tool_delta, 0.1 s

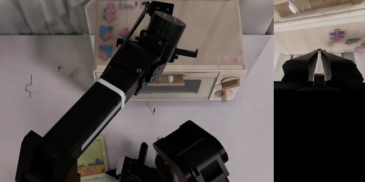R -66 1100 263, -92 34 19, -21 0 -98, 0. L 52 870 514, 14 72 68, -98 1 20, 7. Camera 1112, 0 91 41, 100 0 0

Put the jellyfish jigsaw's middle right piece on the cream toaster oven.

R500500500 L496502518492500494493
